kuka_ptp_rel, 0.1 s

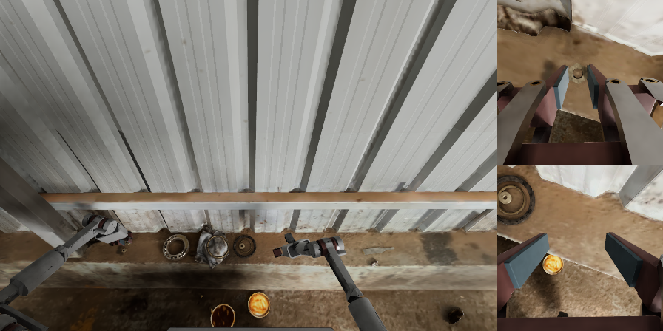R joints 108 -93 -103 -64 3 55 -8, 561 -144 90, 44 14 -89, 34 -94 2, 67. L joints -102 -69 115 -61 -19 53 -36, 609 552 48, 25 6 -97, 36 -93 3, 23. Torso joints 384. Base. Camera 113 -1 1037, 70 1 -71, 0 -100 -1

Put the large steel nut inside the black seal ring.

R: GRIP(66.1)
L: PTP_REL {A1 -0.13, A2 -1.61, A3 2.09, A4 -1.19, A5 1.28, A6 2.81, A7 -2.90}
L: GRIP(19.2)
SET_base({forward 0.1, left 0.0, turn_left 0.05})
